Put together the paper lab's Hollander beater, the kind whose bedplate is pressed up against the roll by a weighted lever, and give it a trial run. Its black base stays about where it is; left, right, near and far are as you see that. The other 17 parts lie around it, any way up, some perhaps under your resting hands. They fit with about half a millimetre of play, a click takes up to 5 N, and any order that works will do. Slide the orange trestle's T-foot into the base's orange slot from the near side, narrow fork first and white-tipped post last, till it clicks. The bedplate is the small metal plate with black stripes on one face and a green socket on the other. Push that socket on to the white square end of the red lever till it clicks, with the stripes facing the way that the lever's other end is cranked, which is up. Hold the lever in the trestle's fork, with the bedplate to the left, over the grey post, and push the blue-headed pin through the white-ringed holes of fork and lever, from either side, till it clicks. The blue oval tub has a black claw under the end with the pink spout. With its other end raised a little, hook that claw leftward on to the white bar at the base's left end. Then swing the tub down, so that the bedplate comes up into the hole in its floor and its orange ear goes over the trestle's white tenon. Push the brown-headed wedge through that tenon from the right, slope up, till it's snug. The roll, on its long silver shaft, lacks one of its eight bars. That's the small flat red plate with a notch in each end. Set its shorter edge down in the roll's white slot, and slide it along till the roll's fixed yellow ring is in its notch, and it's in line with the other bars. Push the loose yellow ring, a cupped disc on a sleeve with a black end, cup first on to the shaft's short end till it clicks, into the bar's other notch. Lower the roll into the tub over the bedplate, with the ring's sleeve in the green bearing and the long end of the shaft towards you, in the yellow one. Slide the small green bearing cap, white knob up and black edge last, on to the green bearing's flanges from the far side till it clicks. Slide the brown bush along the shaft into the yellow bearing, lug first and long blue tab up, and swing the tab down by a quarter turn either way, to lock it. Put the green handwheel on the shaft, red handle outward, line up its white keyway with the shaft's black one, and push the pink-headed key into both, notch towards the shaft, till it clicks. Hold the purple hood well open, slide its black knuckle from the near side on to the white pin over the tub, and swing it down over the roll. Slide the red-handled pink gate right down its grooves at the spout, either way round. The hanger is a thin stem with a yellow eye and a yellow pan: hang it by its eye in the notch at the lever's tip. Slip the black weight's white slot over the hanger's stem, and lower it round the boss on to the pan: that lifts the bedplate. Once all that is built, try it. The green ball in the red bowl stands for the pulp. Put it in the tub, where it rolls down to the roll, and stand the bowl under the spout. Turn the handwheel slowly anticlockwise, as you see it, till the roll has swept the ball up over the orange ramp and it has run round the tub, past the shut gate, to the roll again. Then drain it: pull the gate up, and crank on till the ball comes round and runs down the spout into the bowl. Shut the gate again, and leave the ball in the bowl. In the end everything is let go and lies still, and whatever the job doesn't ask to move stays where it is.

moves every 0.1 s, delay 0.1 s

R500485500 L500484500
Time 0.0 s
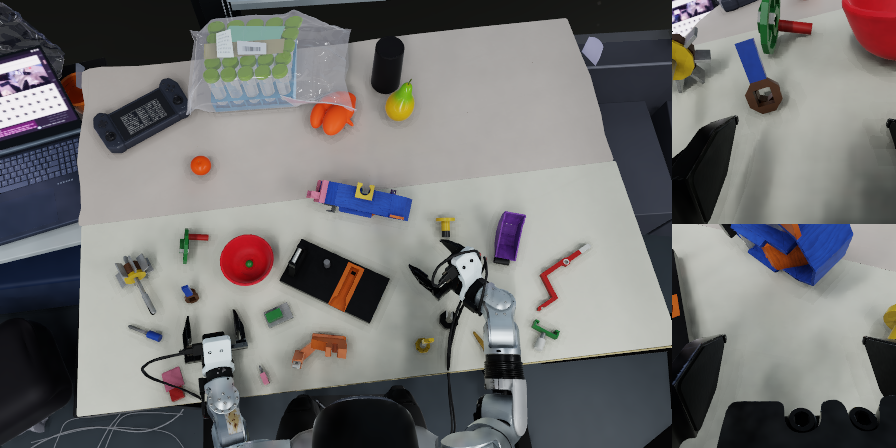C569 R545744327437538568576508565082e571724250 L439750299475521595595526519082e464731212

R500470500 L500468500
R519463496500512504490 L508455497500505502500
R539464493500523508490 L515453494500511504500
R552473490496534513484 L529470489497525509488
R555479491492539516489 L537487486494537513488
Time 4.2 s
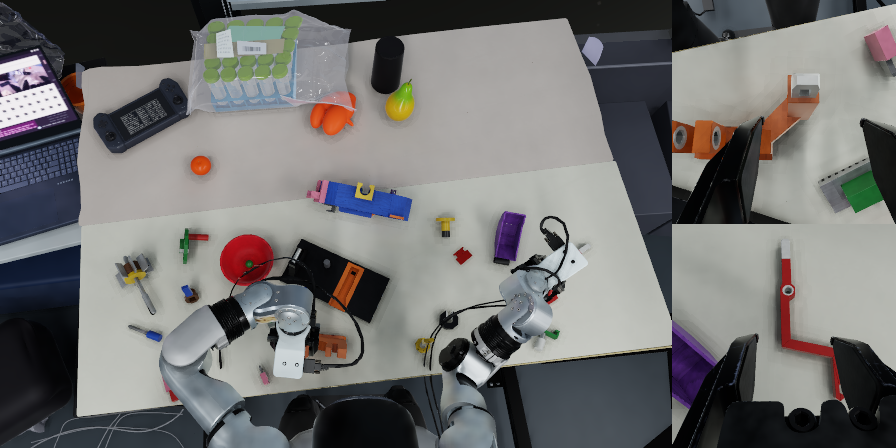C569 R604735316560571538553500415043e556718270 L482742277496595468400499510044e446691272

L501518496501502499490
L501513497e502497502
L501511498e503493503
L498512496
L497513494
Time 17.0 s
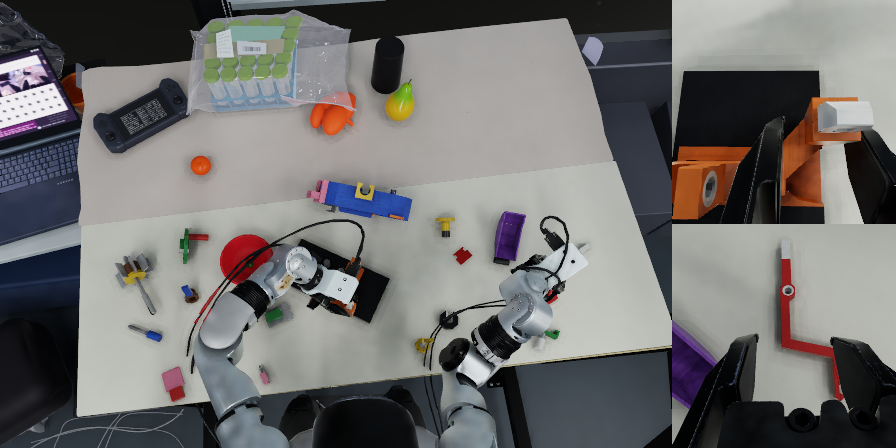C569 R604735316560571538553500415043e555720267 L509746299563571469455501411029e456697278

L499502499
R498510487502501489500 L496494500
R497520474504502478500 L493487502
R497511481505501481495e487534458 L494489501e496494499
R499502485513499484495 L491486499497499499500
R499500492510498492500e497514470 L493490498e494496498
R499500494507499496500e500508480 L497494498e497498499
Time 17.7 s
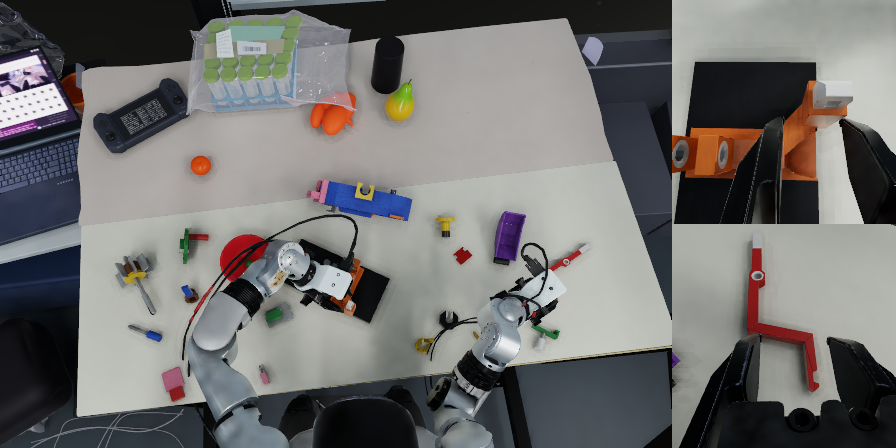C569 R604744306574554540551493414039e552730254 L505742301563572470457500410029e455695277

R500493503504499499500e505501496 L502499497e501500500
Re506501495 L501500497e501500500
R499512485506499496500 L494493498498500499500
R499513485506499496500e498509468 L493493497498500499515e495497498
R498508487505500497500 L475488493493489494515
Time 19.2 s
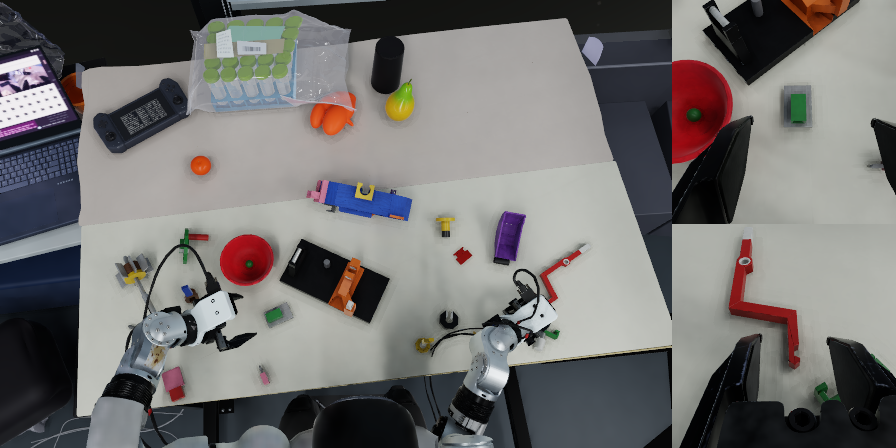C569 R602746301575546548554500416039e551734240 L462725292566569531541502409065e432673238

L494503496498497502500
L496504497
L497504497
L497504497
L497504497
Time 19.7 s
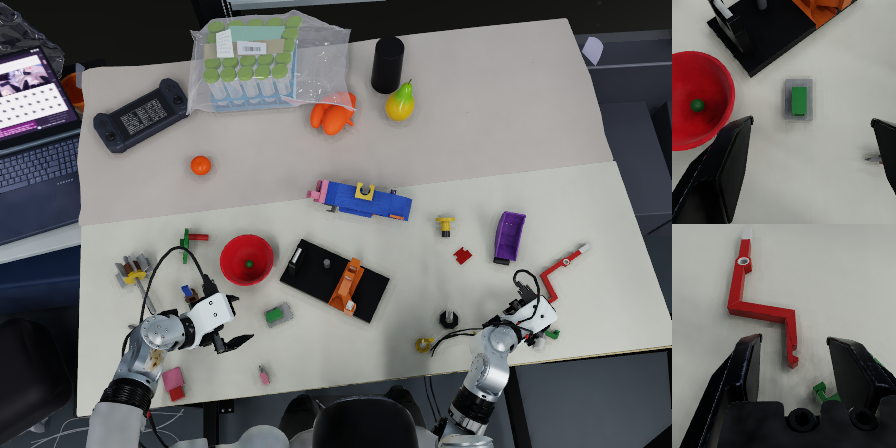C569 R602746301575546548554500416039e551734240 L461725292565569532542503409065e432672237

L498504497
L498503498
L499502499
hold
hold
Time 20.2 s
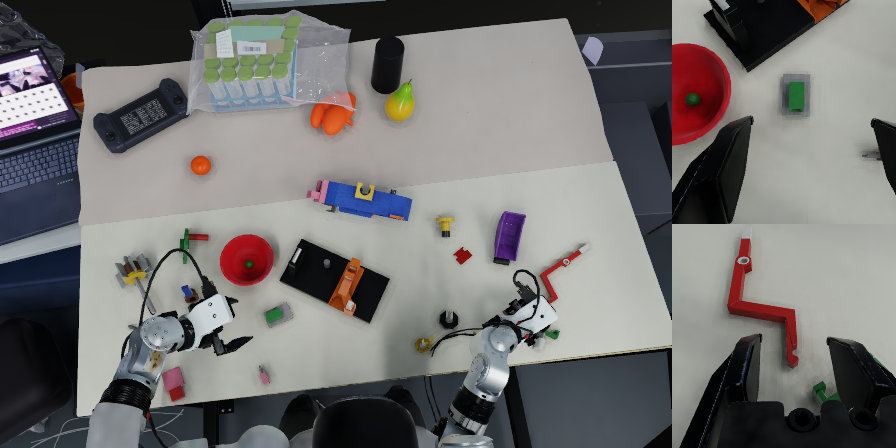C569 R602746301575546548554500416039e551734240 L461726291565570531542501409065e432672237

R506506503499500500484
R510510506499500500484
R512513508499500500492
R509509506
R508507504
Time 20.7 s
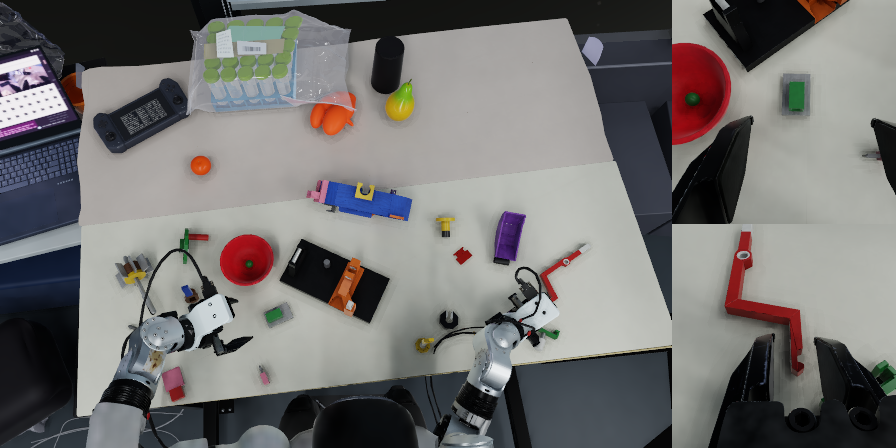C569 R605750304574547548554499416023e553734241 L461726291565570531542501409065e432672237

R508506503
R508505503
R508505503
R508504503
R507502502
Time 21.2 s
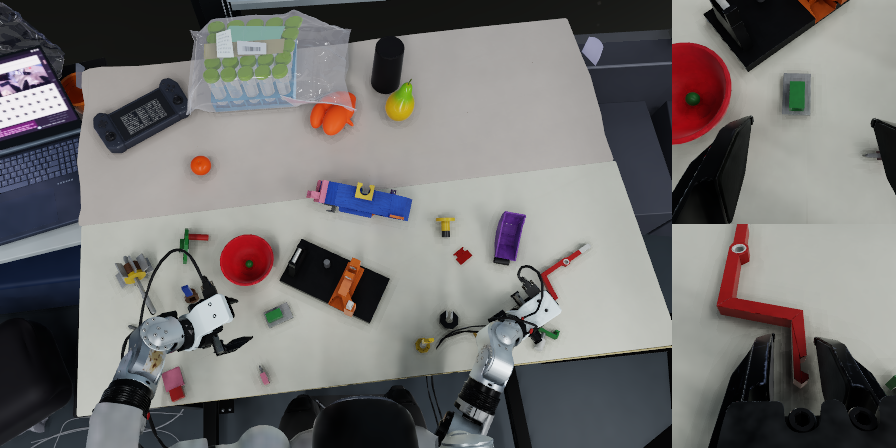C569 R607753305574547547554499416023e554734242 L460726291564570531542501409065e432672237

R505501502
R505501502
R505500502501501499477
R504499501501501499477
R503499500500501499491
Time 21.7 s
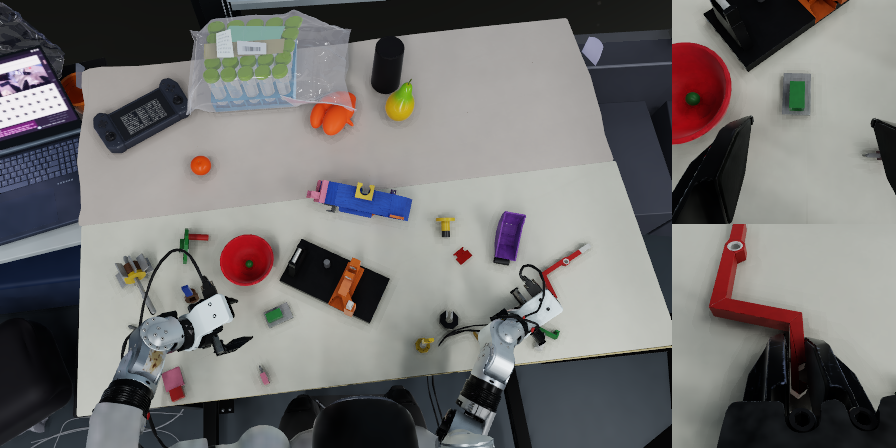C569 R608754306574547547554500416008e555733243 L460726291564570531542501409065e432672237

R503499500500500499493
R503498500500500499493
R502498500500500499493
R502499500
hold
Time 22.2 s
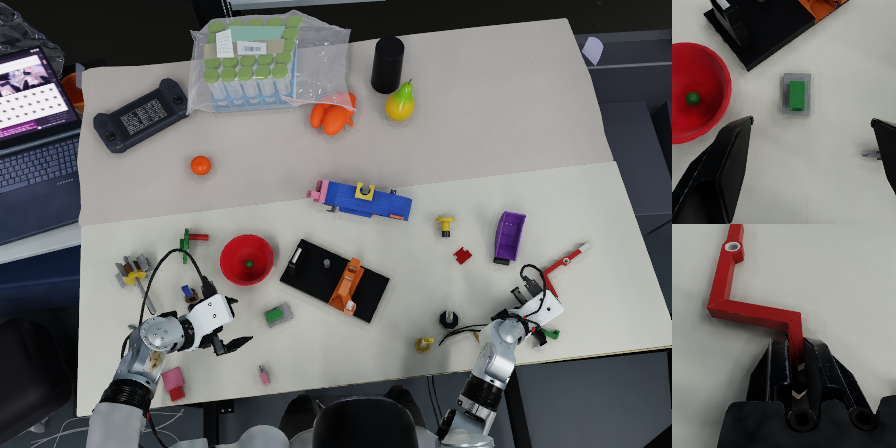C569 R609754306575547547554499416008e555733243 L460726291564570531542501409065e432672237

hold
hold
hold
L505510503498508506500
L510520505497515512500
L517531511500516512500
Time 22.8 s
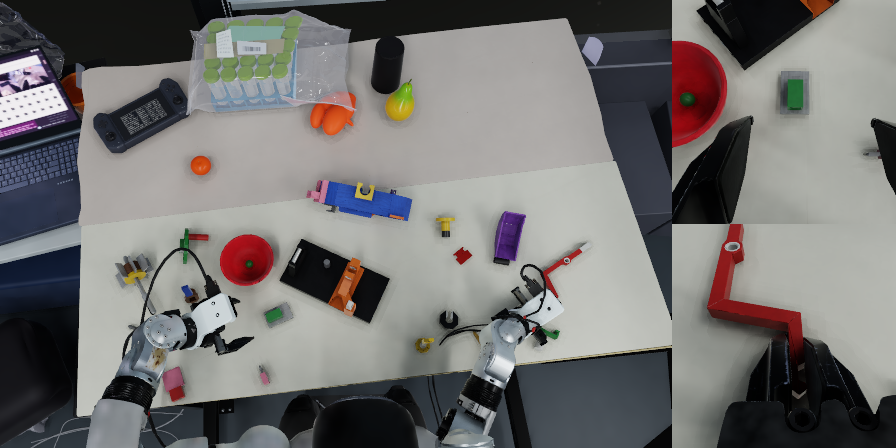C569 R609754306575547547554499416008e555733243 L463730291563574524535501406065e432674240

L519537514502511509500
L516531513504499499500
L510522511504488490500
L507513507503486488500
L510506507502490489500
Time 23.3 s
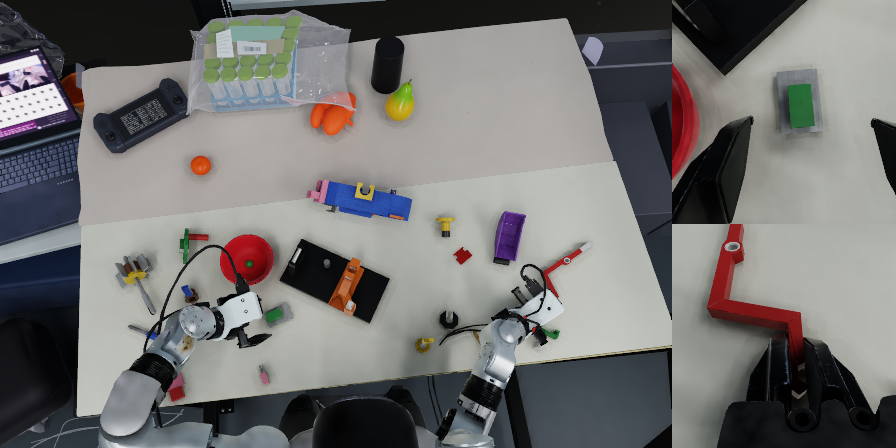C569 R609754306575547547554499416008e555733243 L468744295564572527537502407065e431683248

L507500505502495494500
L504499503501498496500
L503497501
L502498501
L503498500
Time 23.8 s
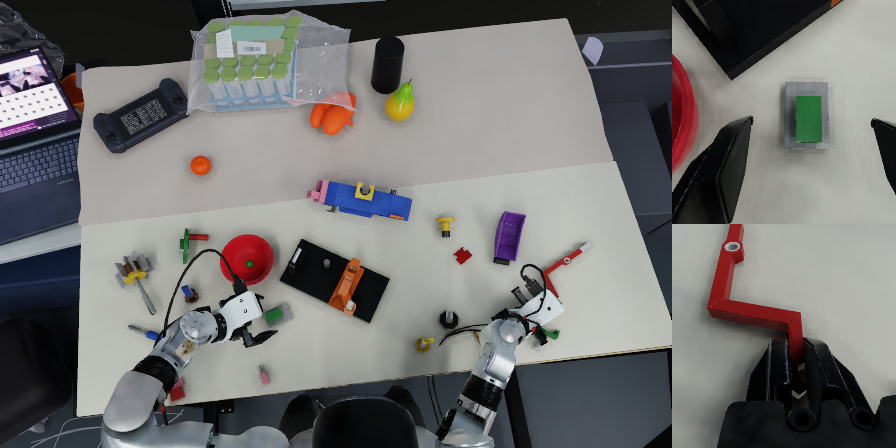C569 R609754306575547547554499416008e555733243 L469745297566569531541502409065e431684248

L503498500
L503498500
L502499500
hold
L506507502500501500489
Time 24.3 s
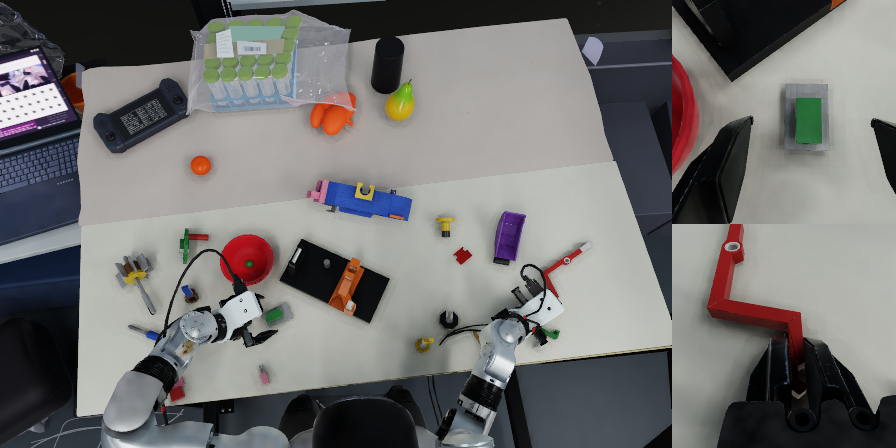C569 R609754306575547547554499416008e555733243 L470744297566568531541501409065e431685248

L510513504499501500489
L508513504499500501493
L504512504499499502494
L504510503500500502495
L504510503
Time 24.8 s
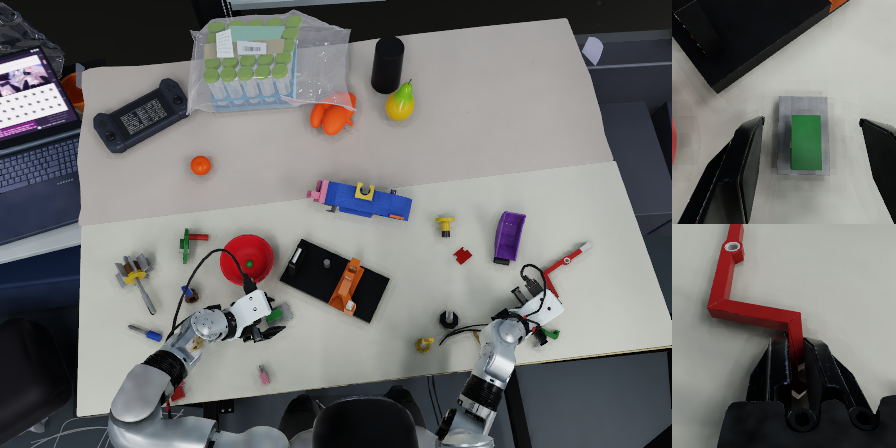C569 R609754306575547547554499416008e555733243 L474749298567568529541499409050e431689251

L503508503
L502508503
L502508502
L502508502
L501507500500500501491
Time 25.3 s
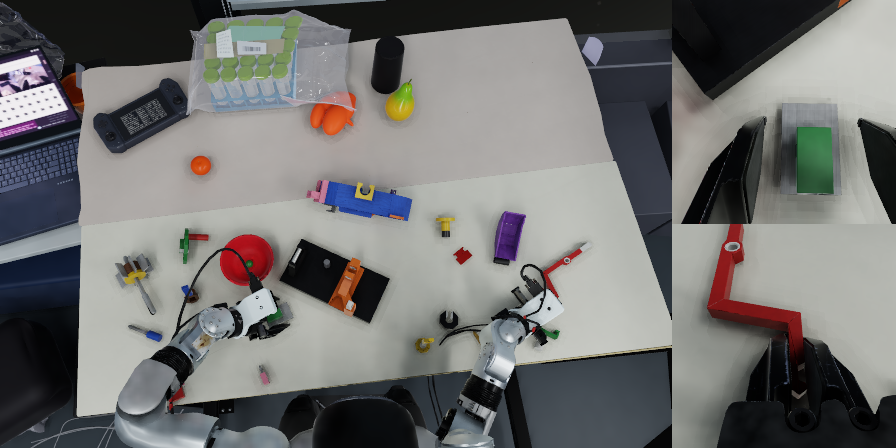C569 R609754306575547547554499416008e555733243 L476752299567568530540500409050e432691253

L500506500500500501491
L500503500500500501460
L500502500500500500460
L500501500500500500468
L500501500500500501468
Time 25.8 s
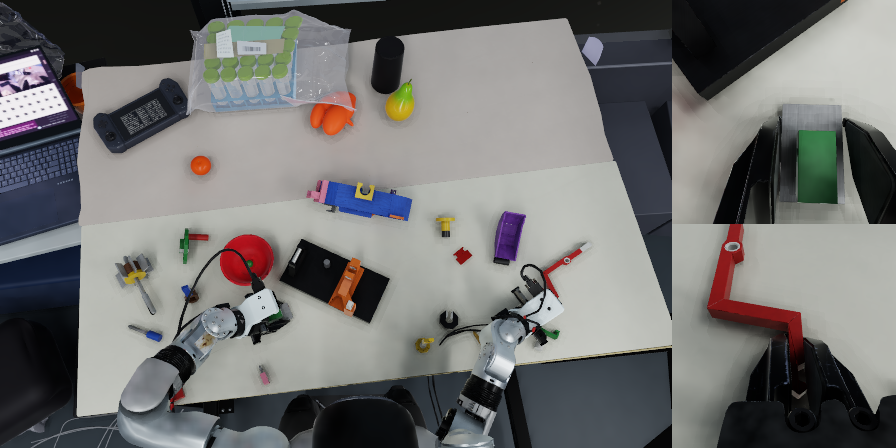C569 R609754306575547547554499416008e555733243 L476753299567568530541500409033e432692254

L500501499500500501468
hold
hold
hold
hold
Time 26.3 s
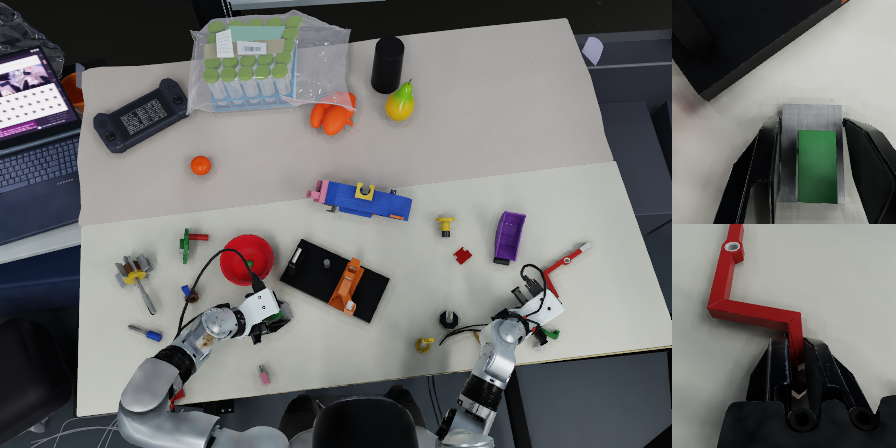C569 R609754306575547547554499416008e555733242 L476753299566568530541500409033e432691253

R500491499 L500494500
R499483499 L500486500
R485471500507496497493 L502464505507504498490
R470465501515491494493 L506445511515508495490
R475474501513493494493e490504479 L507456510513507495490e497486491
R486484504508495497493e499501489 L507477505507504496490e499495496
